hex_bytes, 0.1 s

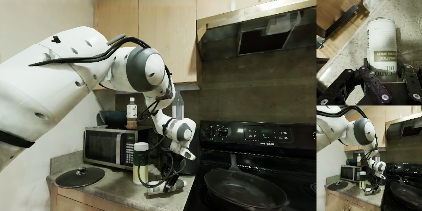R 27 353 695, -40 91 -13, -33 -1 94, 51. Camera 394, 0 -5 100, 100 -1 0

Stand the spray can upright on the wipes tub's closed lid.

88D83D6D58086E77C0E11
